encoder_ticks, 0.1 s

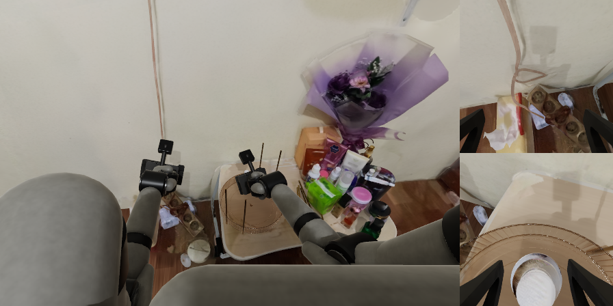R joints -3 -7 -18 -67 -9 31 -6, 588 4 86, 61 29 -74, 42 -91 0, 59. L joints 6 15 1 -96 -1 38 0, 588 297 150, 74 16 -66, -1 -97 -25, 89. Torso joints 324. Base. Camera 64 59 777, 70 1 -72, 0 -100 0
2017,1966,1847,1285,1945,2402,1980,59,2112,2221,2057,958,2033,2486,2047,89,324,0,0,2048

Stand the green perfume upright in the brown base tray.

2013,1966,1847,1287,1945,2402,1976,62,2112,2221,2057,958,2033,2486,2047,89,324,0,0,2048
